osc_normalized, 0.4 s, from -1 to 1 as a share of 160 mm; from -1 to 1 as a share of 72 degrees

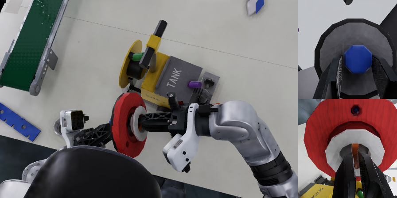R 182 0 241, -15 91 -39, 39 41 82, 6. L 172 54 221, 59 -63 50, -38 32 87, 34. Camera 83 -36 761, 27 7 -96, 24 -97 0

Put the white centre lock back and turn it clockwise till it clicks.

[0.000, 0.016, -0.002, 0.000, 0.000, 0.000, 1.00, 0.000, 0.000, 0.000, 0.000, 0.000, 0.000, 0.52]
